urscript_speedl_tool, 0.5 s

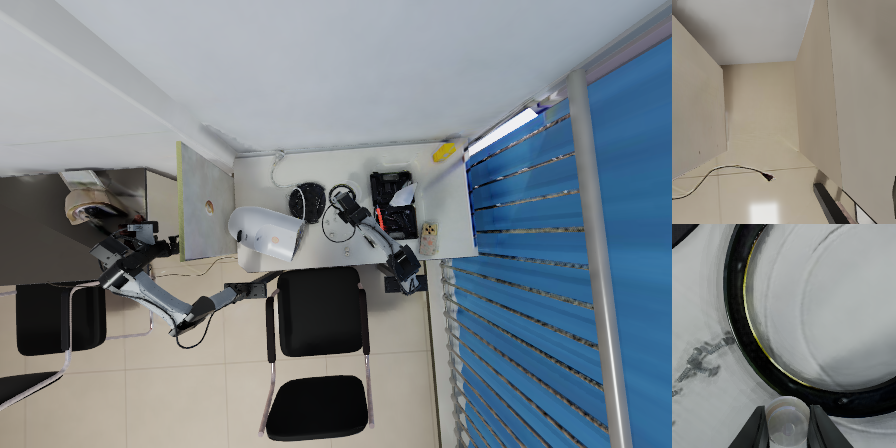R 35 1161 134, -23 95 23, 72 1 69, 19. L -639 888 -3, -1 88 48, 100 -1 4, 98. Camera 1207, -1 100 5, 100 1 0

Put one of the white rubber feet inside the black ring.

speedl(in_tool([0.097, 0.023, 0.035, -0.01, 0.04, -0.01]), a=5) # right
rq_move(255) # right
speedl(in_tool([0.000, 0.000, 0.000, 0.00, 0.00, 0.00]), a=5) # left
rq_move(0) # left
